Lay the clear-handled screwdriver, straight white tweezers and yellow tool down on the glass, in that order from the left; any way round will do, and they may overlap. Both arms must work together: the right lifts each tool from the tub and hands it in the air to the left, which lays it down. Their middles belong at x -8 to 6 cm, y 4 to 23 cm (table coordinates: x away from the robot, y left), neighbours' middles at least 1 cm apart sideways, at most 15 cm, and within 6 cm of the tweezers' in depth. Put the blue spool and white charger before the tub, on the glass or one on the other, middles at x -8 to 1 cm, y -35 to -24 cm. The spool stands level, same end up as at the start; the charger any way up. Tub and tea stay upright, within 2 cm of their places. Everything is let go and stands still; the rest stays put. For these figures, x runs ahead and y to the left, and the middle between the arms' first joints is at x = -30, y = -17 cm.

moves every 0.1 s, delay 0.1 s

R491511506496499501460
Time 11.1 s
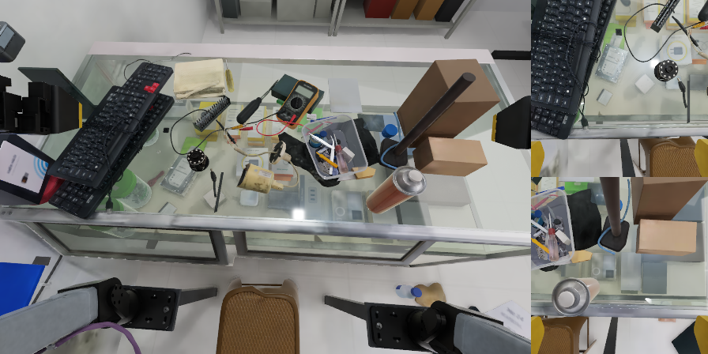C565 R590563299500588548600501498093 L414563306504588546600497496093

R482521511493498501460
R475531516489498502461
R481526514492500502480
R484525516493502501490
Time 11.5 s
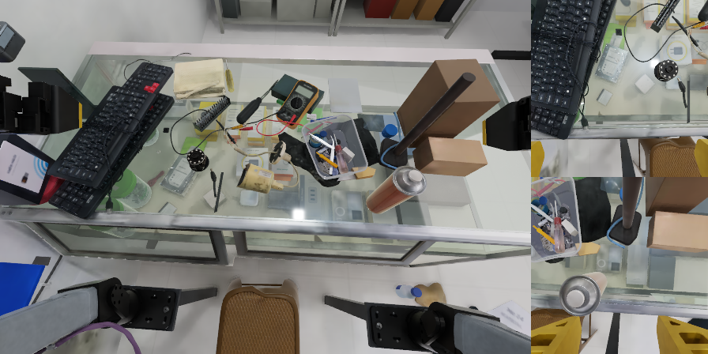C565 R584569302497592540600502503040 L414563306504588546600497496093

R482524516493502501500
R476529520491500502500
R482525516493501502500
R482526515493501501500
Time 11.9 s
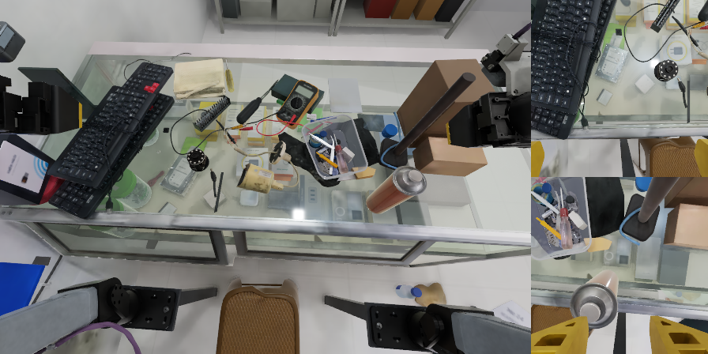C565 R577577306495595531600504505035 L414563306504588546600497496093

R480525515493501501500
R474530518491500502500
R480526515492501501500
R480525515493501501500
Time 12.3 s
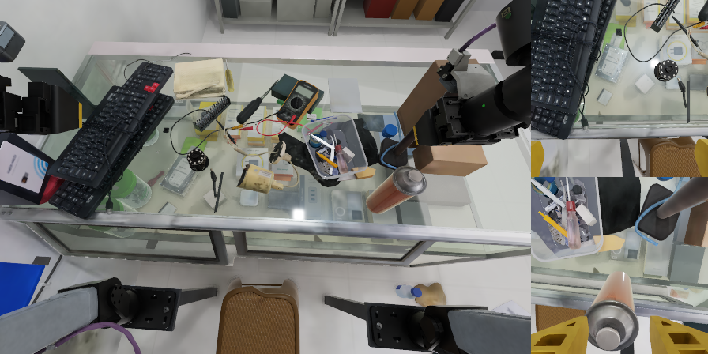C565 R571586311493597521600506506035 L414563306504588546600497496093

R478523516493501502500
R474528518492500502500
R479521516494500502500
R479520516495500502500
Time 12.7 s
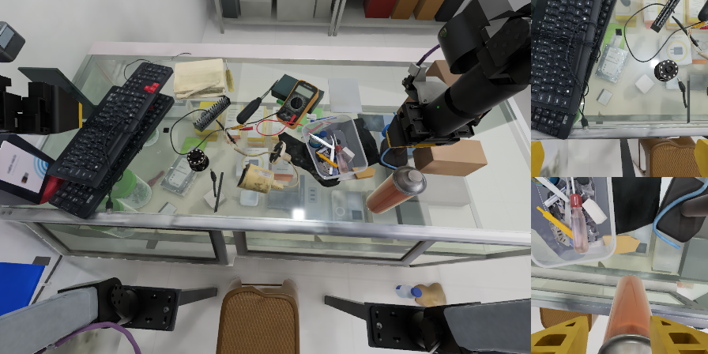C565 R564596315493599511600507507035 L414563306504588546600497496093

R476518517495500503500
R471524520493500503500
R476519515494500503500
R479520511494500504500
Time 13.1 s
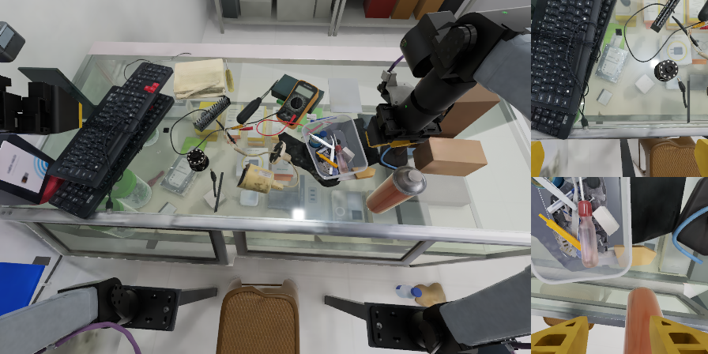C565 R557605320493600503599507508035 L414563306504588546600497496093

R481517508495500504500
R480517509494500504500
R480518507494500504500
R483516505495500503500
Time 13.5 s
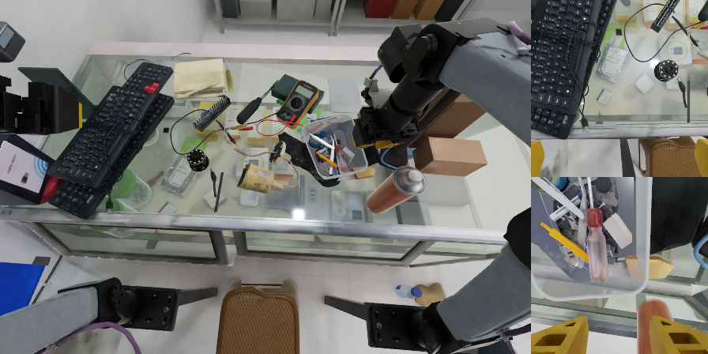C565 R554610323492600499599508508035 L414563306504588546600497496093

R487512502496501503500
R489510501496501503500
R490509501496500503500
R490510501496500503500
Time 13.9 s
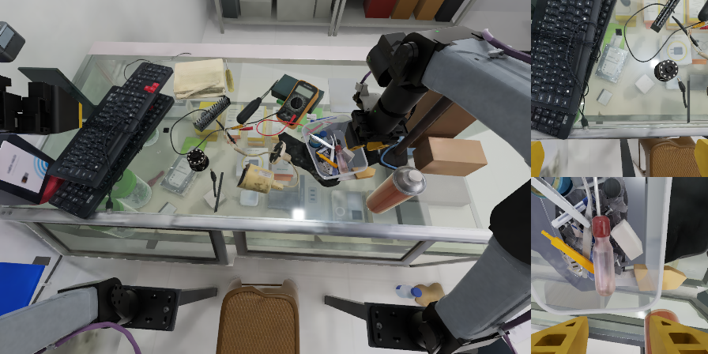C565 R552615324491600497599509508035 L414563306504588546600497496093

R489510501496500503500
R489509501497500503500
R490507501497500503500
R491505500497500503500
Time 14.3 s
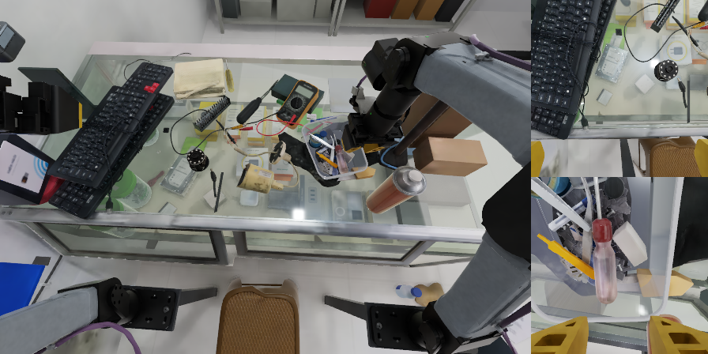C565 R551618324490599495599510508035 L414563306504588546600497496093

R492504499497500503500
R492502499497500502500
R493501499498500502500
R493502499498500502500
R493502499498500502500
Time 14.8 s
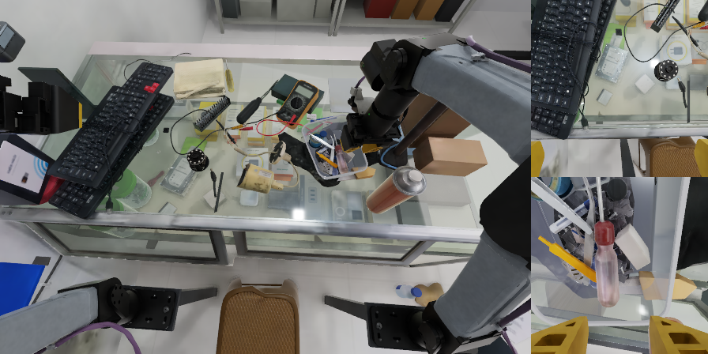C565 R551618324490599494599511509035 L414563306504588546600497496093

R494501499498501502500
R496500499
R498499498
R500499497
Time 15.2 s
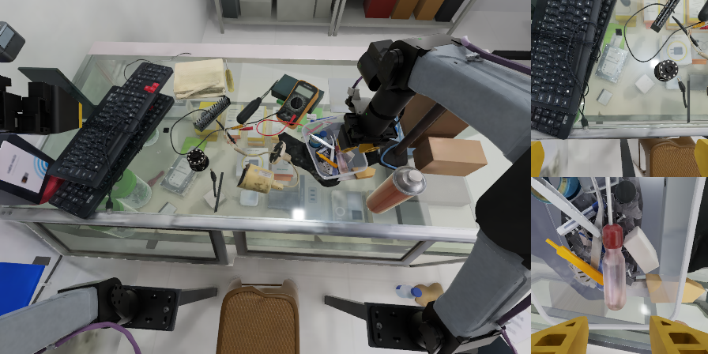C565 R549619325488599494599512508035 L414563306504588546600497496093

R501500497
R501500497
R501500497
R501500497
R501500497
R501500498
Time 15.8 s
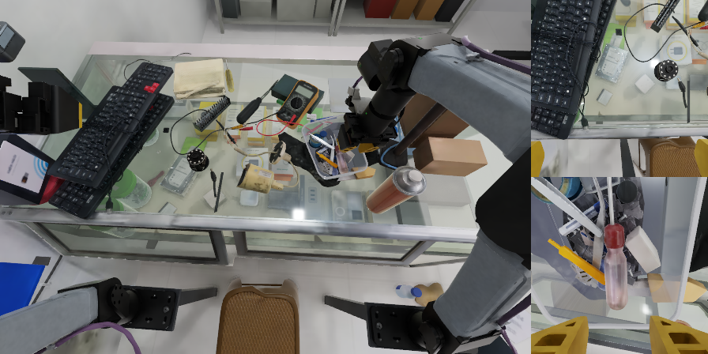C565 R549618325488599494599513508035 L414563306504588546600497496093

hold
hold
hold
hold
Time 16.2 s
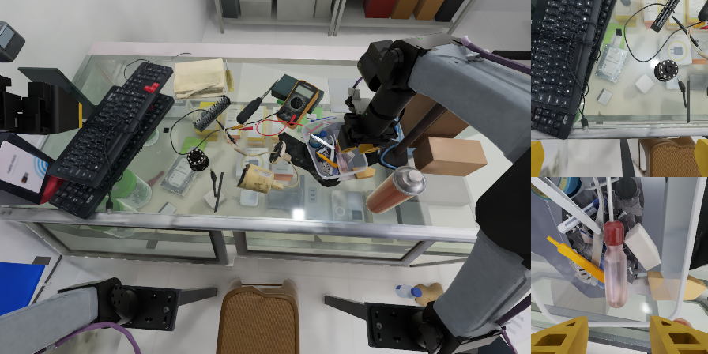C565 R549618324488599493599513507035 L414563306504588546600497496093

hold
R499506498
R498511497
R497515496
R497513498
R496511502
R496510504503500501500
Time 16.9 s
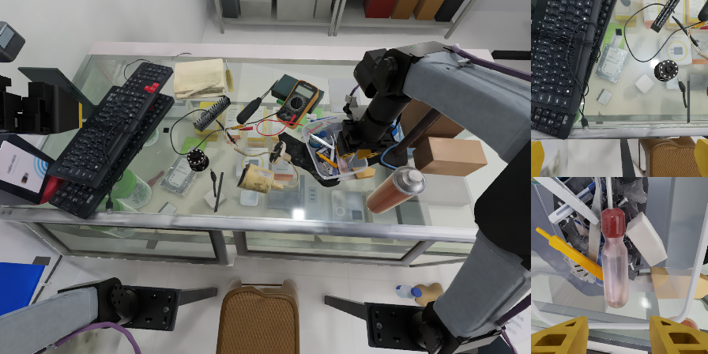C565 R548622322489599490599512507035 L414563306504588546600497496093

R496511503503500501500
R496512502
R496512501
R496510502503500501500
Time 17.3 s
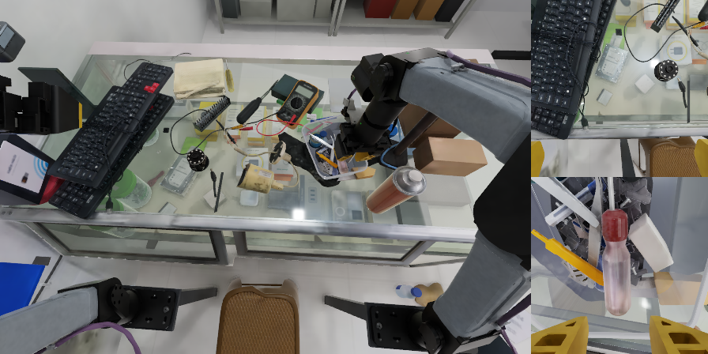C565 R548624321489599490599512508035 L414563306504588546600497496093

R497506504503500501500
R497504505503500501500
R498503504503500501500
R498503504503500501500
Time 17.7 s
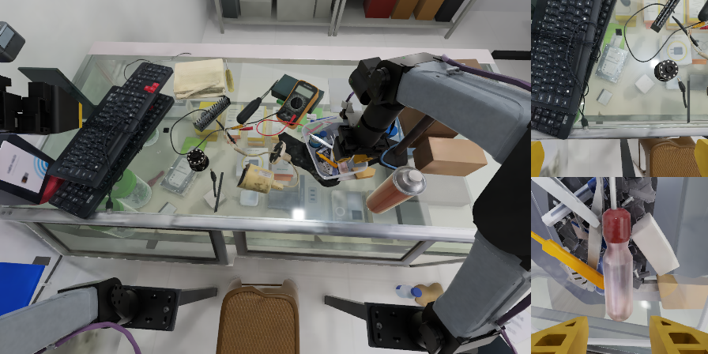C565 R547625321489599490599512508035 L414563306504588546600497496093

R498503504503500501500
R498503504
R499502503
R499501502
hold
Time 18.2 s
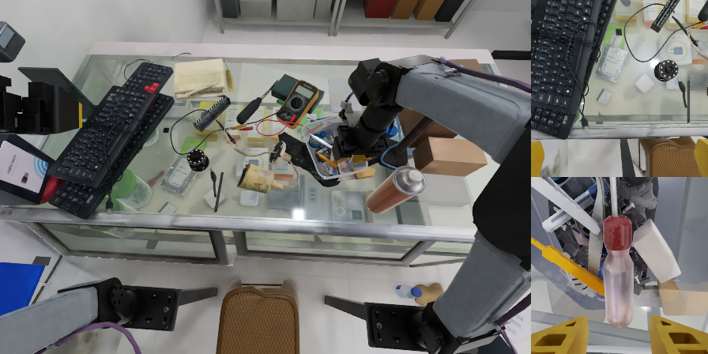C565 R547626322488599492599512508035 L414563306504588546600497496093

hold
R500497500
R500497500
R500497500
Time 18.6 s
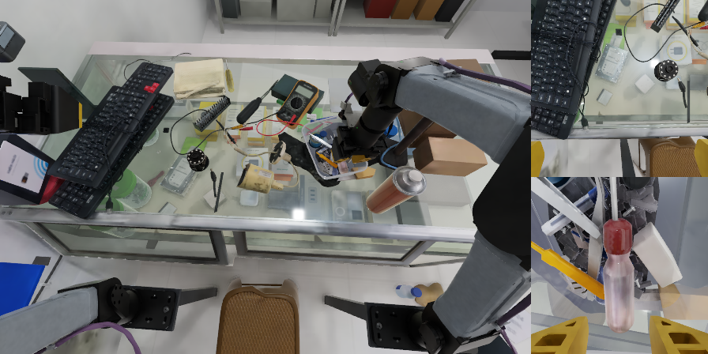C565 R547627322488599492599513508035 L414563306504588546600497496093

R500497500
R500497500
R500497500
R499503500
R499507500
R498510500
R498510501
R498511502
R498512502
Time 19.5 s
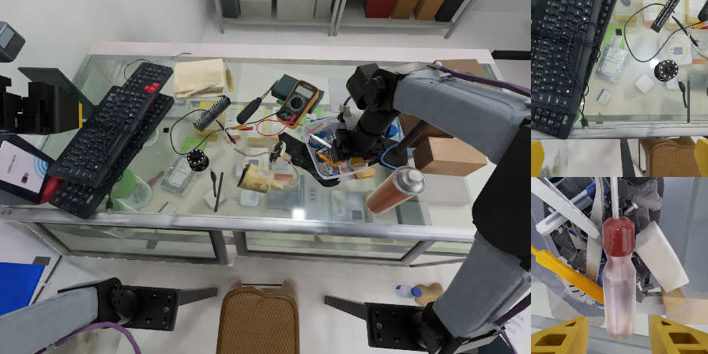C565 R547629322488599492599513508035 L414563306504588546600497496093

R498513501
R498512501
R499510501
R499508501
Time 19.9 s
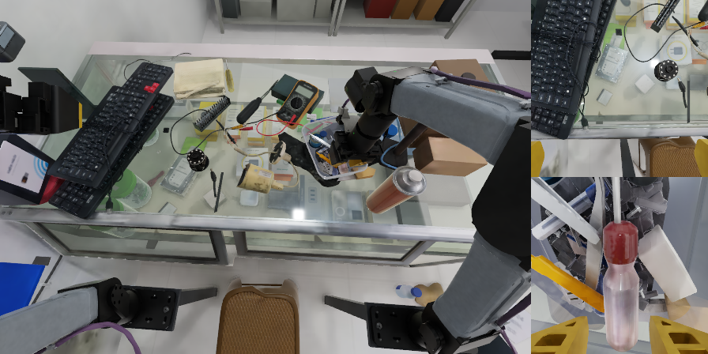C565 R546631322488599493599513508035 L414563306504588546600497496093

R500508501
R500507500
R500507500
R500507499
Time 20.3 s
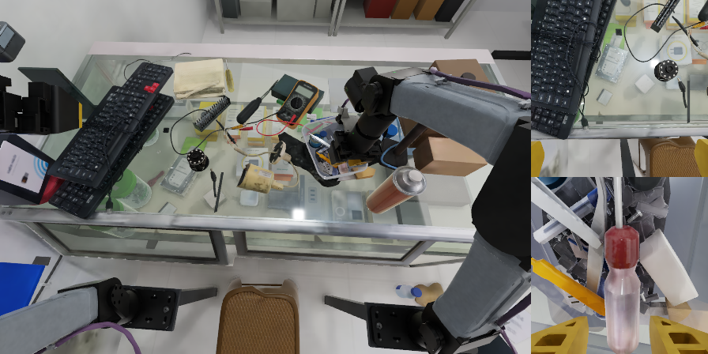C565 R546631322488599494599513508035 L414563306504588546600497496093

R500507499
R501507499
R500506499
R500504499
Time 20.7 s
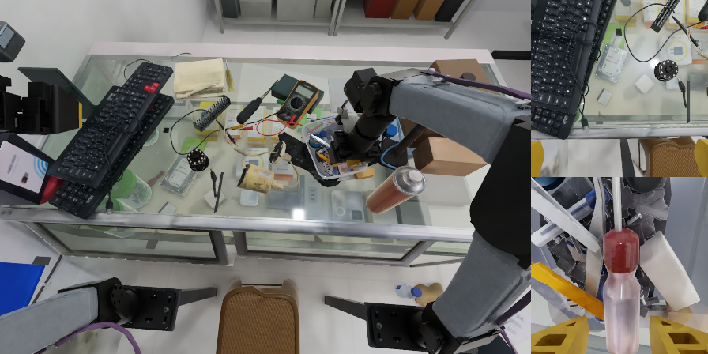C565 R546632322488599493599513508035 L414563306504588546600497496093

hold
hold
hold
R500500500500500500495
R500500500500500500495
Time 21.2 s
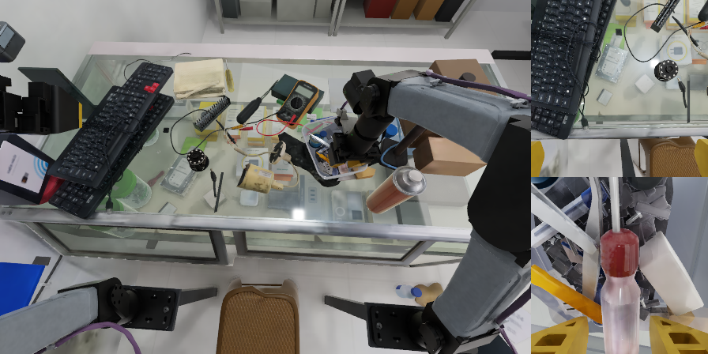C565 R546633322488599493599513508034 L414563306504588546600497496093

R500500500500500500490
R500499500500500500490
R500499500500500500490
R500500500500500500490
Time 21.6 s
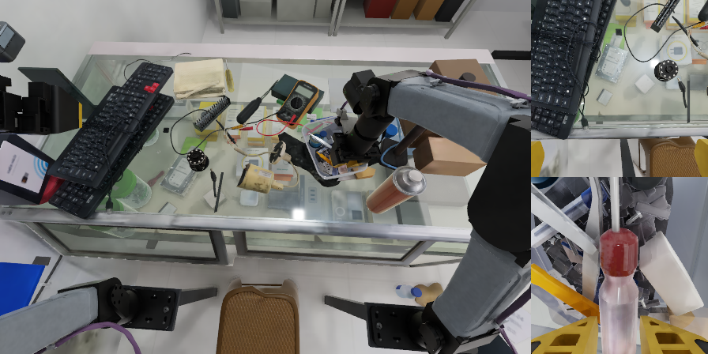C565 R546633322488599493599513508022 L414563306504588546600497496093

R500500500500500500490
R500500500500500500495
R500500500500500500495
R501487500500500500495 L512503504499503493495
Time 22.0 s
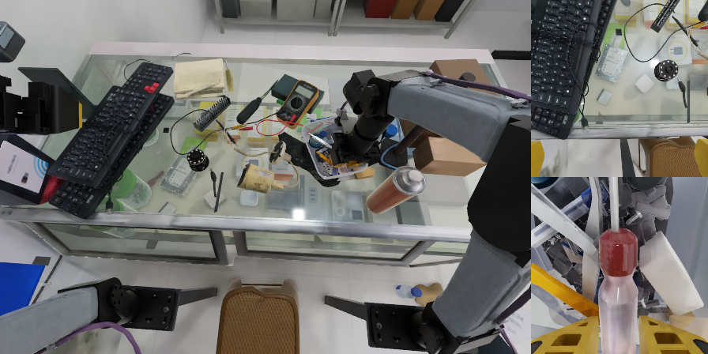C565 R546633322488599493599513508021 L414563306504588546600497496093

R502475501500500500505 L524505508498506486495
R498465501500500502500 L534508511497508480490
R495456501501500505500 L540508513496509476490
R488455498502500511500 L545507512496510474490
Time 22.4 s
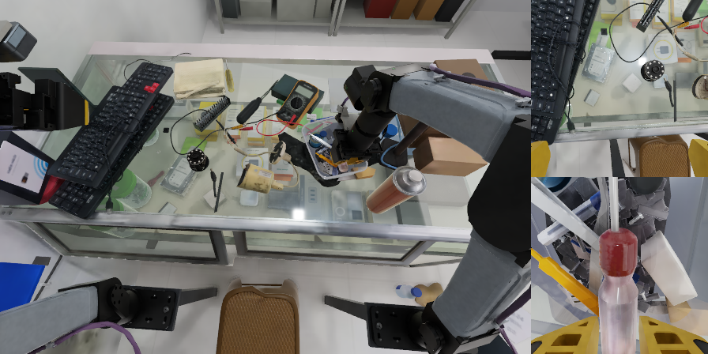C565 R545629323487599493599513508021 L418565308515589544599487493083

R483454494502500515500 L547506512496510473490
R475451494504500521500 L547506512497510473490
R469448496507499526500 L547506513497510473490
R465448497508499529500 L547505514497510472490
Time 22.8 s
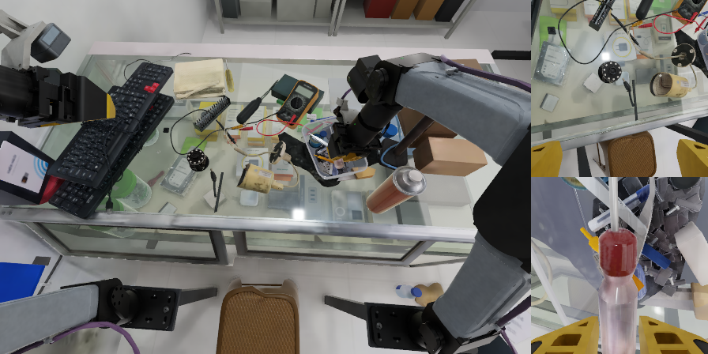C565 R540623322474596492596526508021 L430568311538585538593465485068

R463451497508499530500 L546504514497510472490
R461454498508500531500 L546503514497510472490
R460455499509500532500 L546502513497511472490
R459453501510500533500 L546501513497511471490
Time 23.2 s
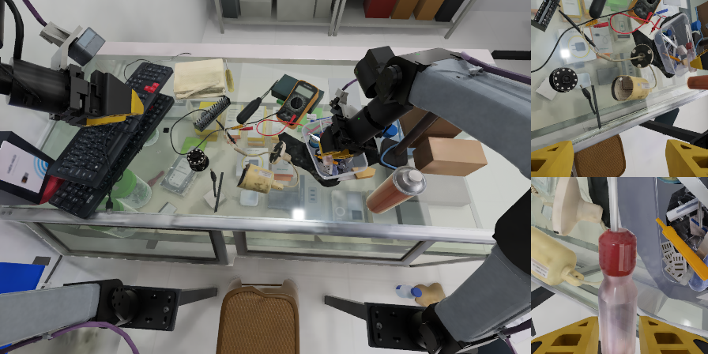C565 R530614319451587494587550508021 L442572315559575530580444479053

R457449502511499533500 L546501513497511471490
R456447503512499534500 L545500513497510471490
R456446503512499534500 L545499512497510471494
R458445503512499534500 L545498512497510471500
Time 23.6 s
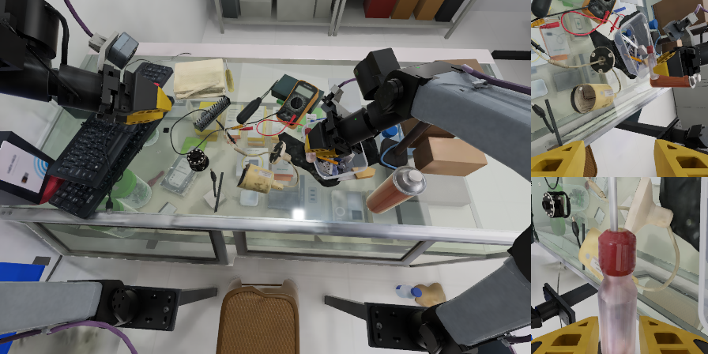C565 R519608318429571497570571508021 L454575319578560521563426475039

R458442504513499535500 L544497512497511471500
R459440504514499535500 L543497513497511470500
R459438504515499536500 L542497513497511470500
R462436505516499535500 L539496511497510472500
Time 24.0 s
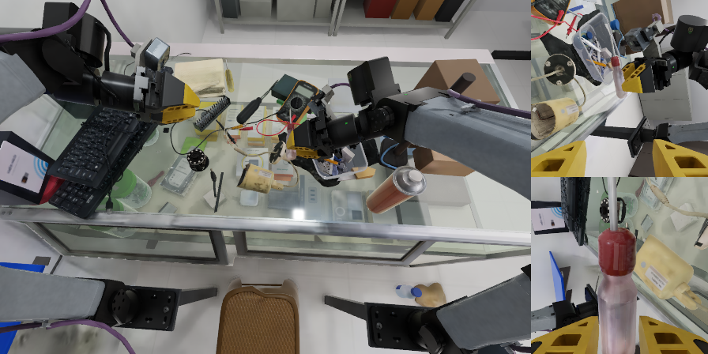C565 R508603316413549500549587508021 L466578323591540512542413474038

R467436505516498532500 L534493510498510474500
R473437506516498528500 L528490509499509477500
R482442506516498522500 L518489506500508483500
R486449503515499519500 L515489504501507486500
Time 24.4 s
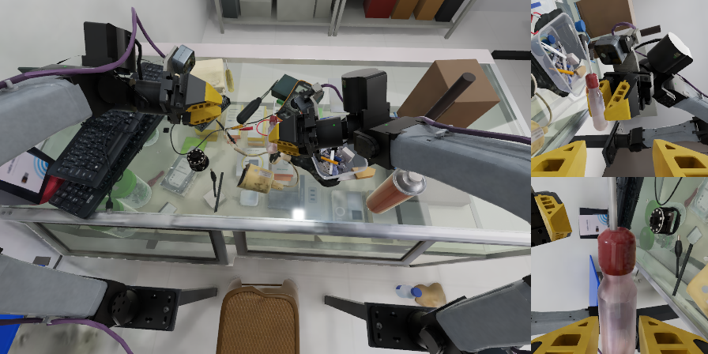C565 R498595317404527503527596511021 L476580327598520506521405476038

R489458501513499516500 L514491502501507488500
R489463500512499515500 L514495500500507489500
R490466500511499513500 L514496500499507490500
R491470501511499512500 L512496501500507491500
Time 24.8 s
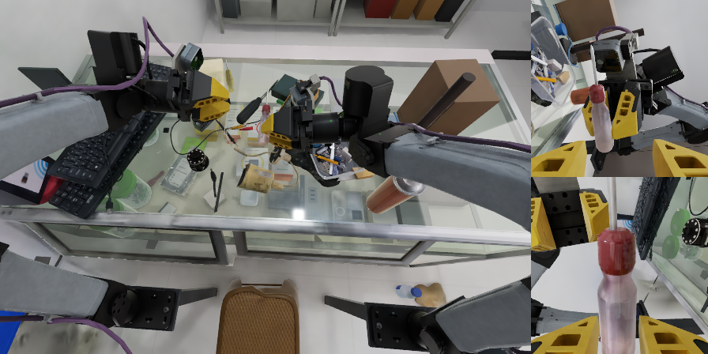C565 R494587317401514504514598516021 L480579329600509503510403476038

R492475501509499511500 L511496500500507492500
R493478500509500511500 L511496499501506492500
R494480500509500510500 L509497498501506494500
R497481500509500508500 L507497496502505496500
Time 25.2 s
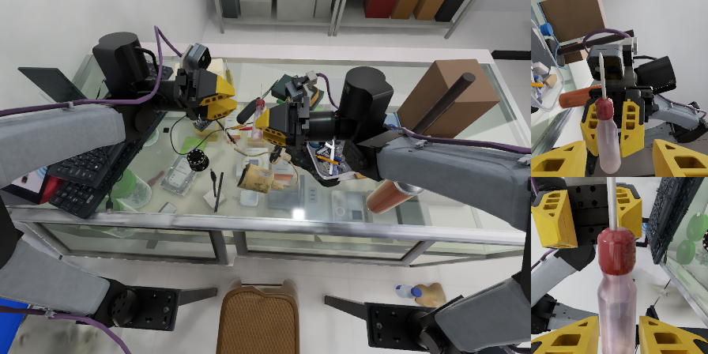C565 R491585317400507504508598517021 L482579330600503500503403477038

R499481502509501506500 L504496496502504497500
R500482502509501505500 L503497495501503498500
R500484502508501504500 L502501495500503499500
R501485502508501504500 L502504496499503500500
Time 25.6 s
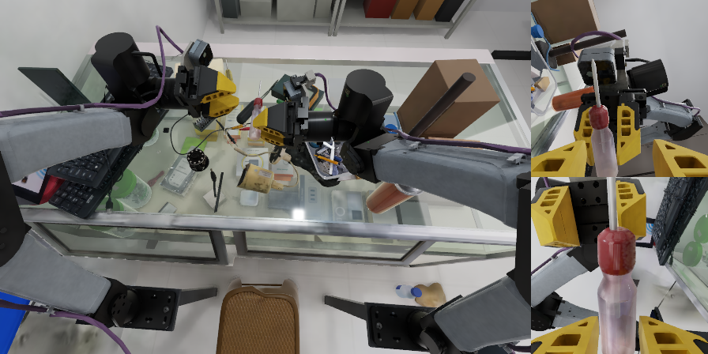C565 R491584317400504503505598518021 L483577330600500498499403475038

R501487502507501503500 L502505497
R501489501506501502500 L502505498
R501492501504501502500 L501503499
R501494501503501501500
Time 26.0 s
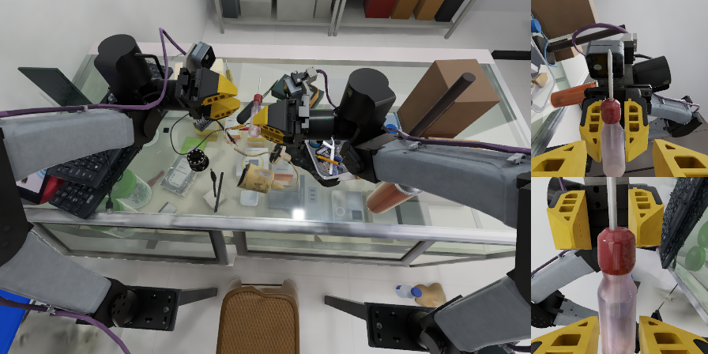C565 R491582317400502504503597522021 L483578329600500496499403476038

R501495501
R501496501
R501497501
R501497501
R500497500
R500497500
R500497500
